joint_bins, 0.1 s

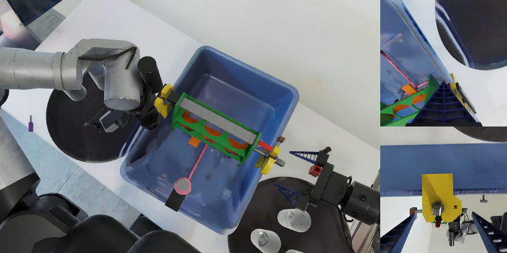R joints -57 -53 44 -47 -144 89 -13, 418 -143 170, -8 93 -37, -100 -8 -1, 101. L joints -102 91 -88 -120 105 76 -118, 323 258 182, 0 0 -100, 42 91 0, 0. Camera 190 22 935, 23 16 -96, 57 -82 0

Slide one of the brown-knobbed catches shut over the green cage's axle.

128 128 128 128 128 128 128 251 128 128 128 128 128 128 128 0
